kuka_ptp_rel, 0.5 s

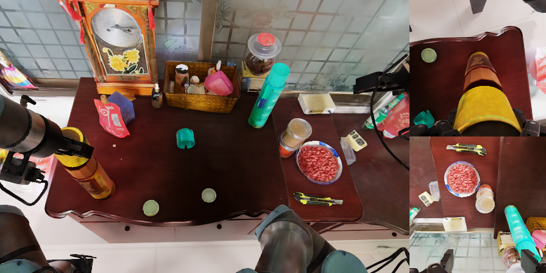R joints 44 -127 110 -95 -71 -42, 372 -422 526, 48 -3 -88, 1 100 -3, 88. L joints 37 -137 129 -96 -79 -36, 289 276 384, 30 -6 -95, 26 97 1, 74. Camera -10 14 959, 51 -8 -86, -3 -100 8

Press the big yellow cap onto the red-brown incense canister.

L: PTP_REL {A1 -0.65, A2 -0.97, A3 1.89, A4 -0.78, A5 0.15, A6 -0.65}
L: GRIP(34.1)
